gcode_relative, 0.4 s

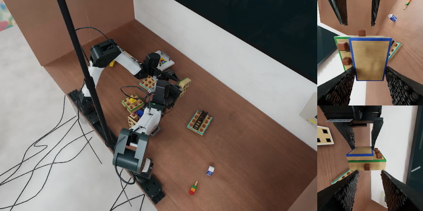R 356 -79 221, 86 25 -45, 47 -3 88, 49. L 415 -17 162, 21 -97 -13, -49 1 -87, 63. Camera -168 -549 1070, 38 44 -81, 76 -65 0

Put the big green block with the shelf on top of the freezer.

T1 G91 G1 X0.4 Y0.4 Z0.2 A0.3 B0.2 C0.2 S48.3
T2 G91 G1 X0.0 Y0.0 Z0.0 A0.0 B0.0 C0.0 S22.2
